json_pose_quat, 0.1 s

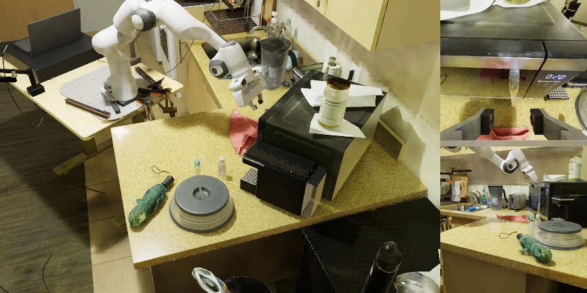R 817 119 269, 53 9 -84, 17 -99 0, 43. Camera 1673 -1083 1240, -51 58 -64, 75 67 0
{"arm": {"position": [0.817, 0.119, 0.269], "rotation": [0.021, -0.956, -0.081, -0.280], "gripper": 0.043}}

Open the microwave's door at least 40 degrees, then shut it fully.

{"arm": {"position": [0.841, 0.121, 0.258], "rotation": [0.020, -0.959, -0.063, -0.276], "gripper": 0.044}}
